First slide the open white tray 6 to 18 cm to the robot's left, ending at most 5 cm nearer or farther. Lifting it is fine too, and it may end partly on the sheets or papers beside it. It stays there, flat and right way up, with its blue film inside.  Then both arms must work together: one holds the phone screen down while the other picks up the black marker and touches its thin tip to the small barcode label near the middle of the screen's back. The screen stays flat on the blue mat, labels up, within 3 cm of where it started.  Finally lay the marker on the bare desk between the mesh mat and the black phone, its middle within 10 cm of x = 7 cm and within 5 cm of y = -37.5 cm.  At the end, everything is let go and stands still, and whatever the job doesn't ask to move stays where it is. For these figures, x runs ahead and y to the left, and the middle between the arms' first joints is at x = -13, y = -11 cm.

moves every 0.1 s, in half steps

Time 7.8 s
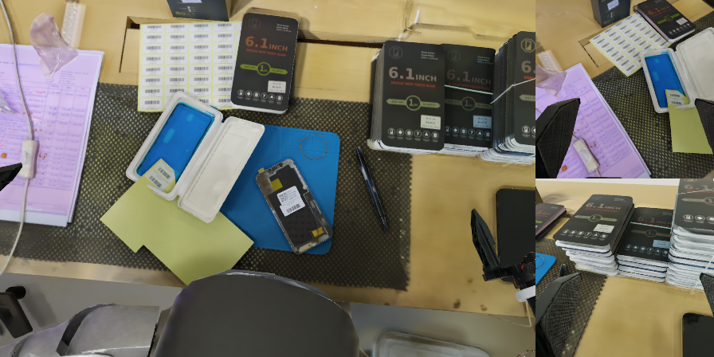C579 R576639264484530594599506515083e554644198 L422618281553557562576499435082e416608215

L514524505498496502491
L529550510496494502491
L555586517492490504479
L571608520490488507483
L583622521488488507475
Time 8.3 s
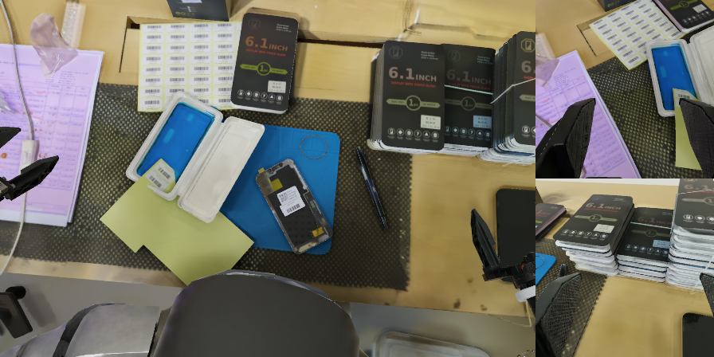C579 R576639264484530594599506515083e554644198 L429633284545561565582500443056e417615214

L585626519486488507483
L581624517486488507477
L577622514486488507485
L561594508488492507486
L548570503490496505493e507524518
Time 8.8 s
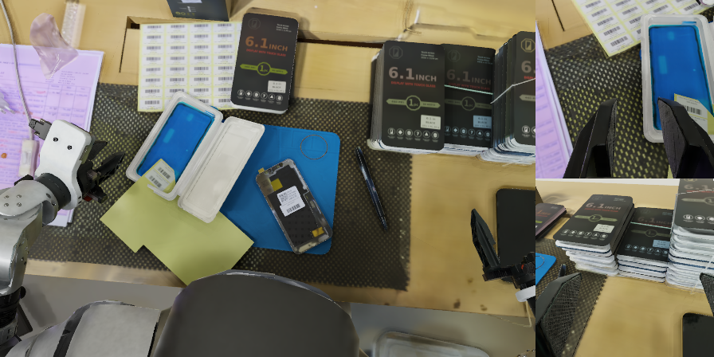C579 R576639264484530594599506515083e554644198 L443656288535568564588500452026e420627217

L528538500494498504500
L518516499
L512500501
L510496501
L510496501
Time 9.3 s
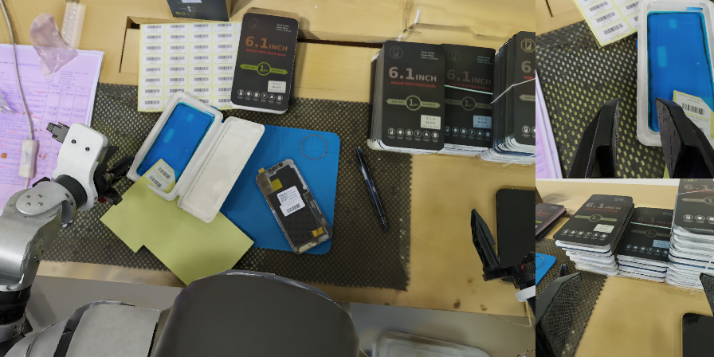C579 R576639264484530594599506515083e554644198 L445660288533570563588501453024e420628218

L508496502
L506496500
L504498500
hold
hold
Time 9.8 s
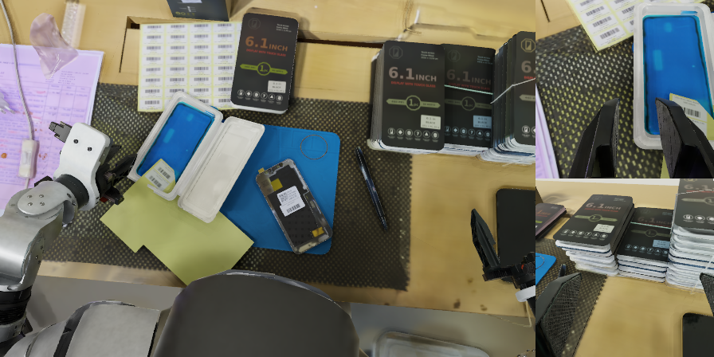C579 R576639264484530594599506515083e554644198 L446660288534569564588501452024e420628218

hold
hold
L506520506
L515540513
L511552515
L505556510
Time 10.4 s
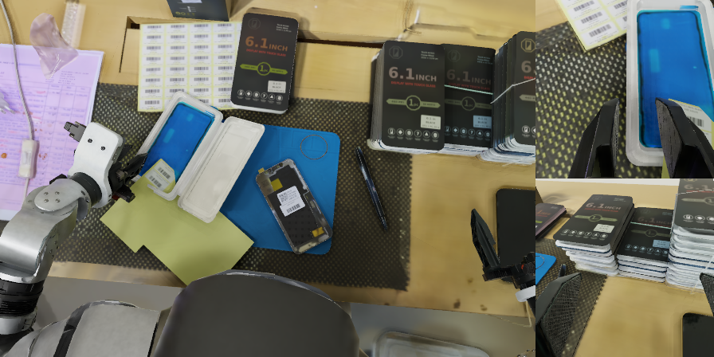C579 R576639264484530594599506515083e554644198 L449665290535569563587500451024e421630219

L500542504
L498526504
L498512502
L498506502
L498502502
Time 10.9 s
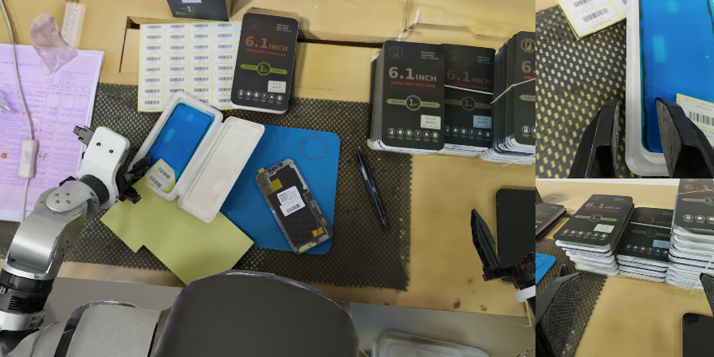C579 R576639264484530594599506515083e554644198 L449670290535569563587500451024e422632219

hold
L496500502
L496500502
hold
hold
hold
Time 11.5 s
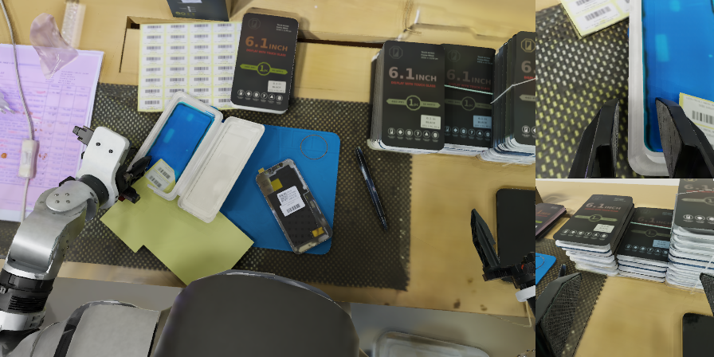C579 R576639264484530594599506515083e554644198 L449670290534570563588501452024e422632219

hold
L500500502500502500475
L500500500500502500475
L500500500500500500488
L502500500500500500494
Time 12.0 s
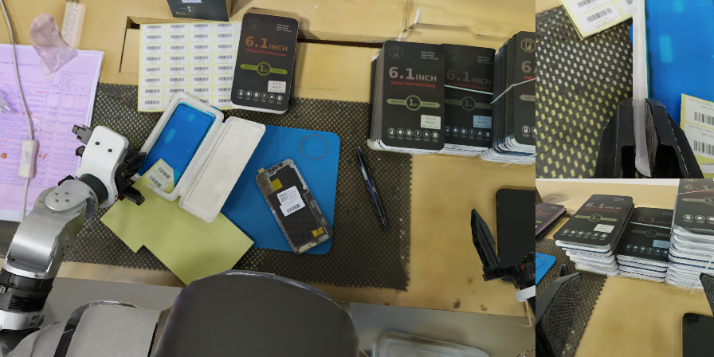C579 R576639264484530594599506515083e554644198 L448670291534569563588501452006e422632219

L502500498500500500494
L502500498500502498494
L494496500500500498494
L482492503500498500494
L450494507500492500494
L428494510500488500494
L413496513500484500494
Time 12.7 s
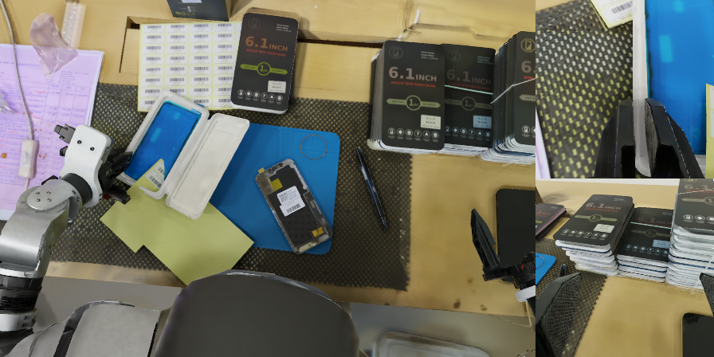C579 R576639264484530594599506515083e554644198 L441670291533570564589499455006e421630218

L405494516502484502494
L413496513502484502494
L421498513502486502494
L446500509502490502494
L462500506500494502494
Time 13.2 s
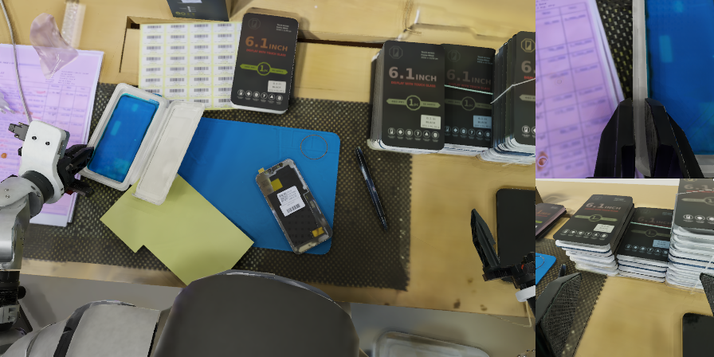C579 R576639264484530594599506515083e554644198 L427670293527570566593499463006e420628219

L482496505
L488496503
L492496502
L492496502
L492496502
L494496502
